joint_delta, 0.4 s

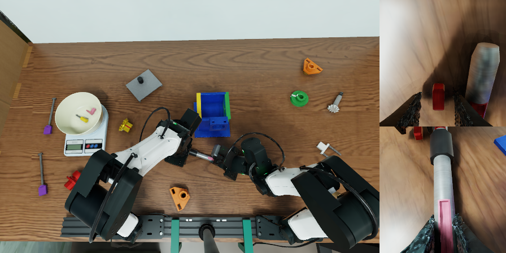R joints 30 99 16 38 -32 -27, 221 -23 14, 27 76 -60, 94 -35 -1, 16. L joints -33 101 55 -45 0 -103, 237 99 21, -2 1 -100, 95 -32 -2, 22. Camera 68 33 799, 34 4 -94, 0 -100 -4

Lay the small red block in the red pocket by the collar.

R500500506504507507484 L499504500500495499478
